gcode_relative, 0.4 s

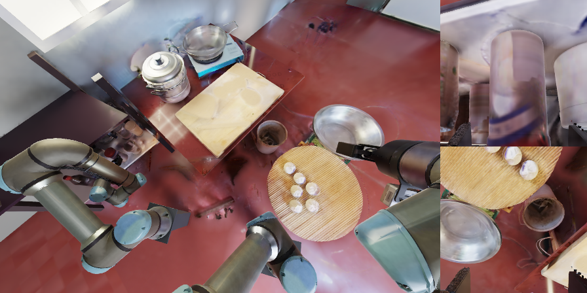R 374 -365 606, 50 -2 -87, 0 100 -2, 87. L 274 778 122, 71 53 -47, -60 80 0, 87. Camera 158 -78 1029, 34 17 -93, 22 -97 -10

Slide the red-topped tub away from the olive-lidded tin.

T2 G91 G1 X28.0 Y21.4 Z-4.5 A0.0 B0.0 C0.0 S87.1
